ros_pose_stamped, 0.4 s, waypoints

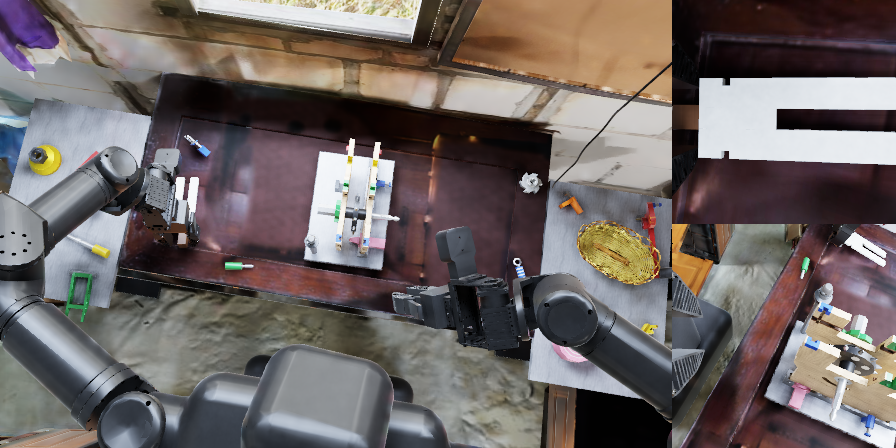R 248 -114 290, 8 48 -87, 43 -81 -41, 24. L 316 365 30, -25 -4 -97, 15 -99 0, 42. Camera 148 -8 1376, 19 3 -98, 16 -99 0
right_pose: {position: {x: 0.2483, y: -0.1144, z: 0.2897}, orientation: {x: -0.946, y: -0.204, z: -0.092, w: 0.236}}
right_gripper: {position: 0.0237}
left_pose: {position: {x: 0.3163, y: 0.3654, z: 0.0297}, orientation: {x: 0.989, y: 0.075, z: -0.129, w: 0.012}}
left_gripper: {position: 0.0423}

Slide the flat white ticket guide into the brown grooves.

right_pose: {position: {x: 0.2483, y: -0.1144, z: 0.2898}, orientation: {x: -0.946, y: -0.204, z: -0.092, w: 0.236}}
right_gripper: {position: 0.0236}
left_pose: {position: {x: 0.3144, y: 0.3649, z: 0.0217}, orientation: {x: 0.989, y: 0.076, z: -0.130, w: 0.012}}
left_gripper: {position: 0.0426}
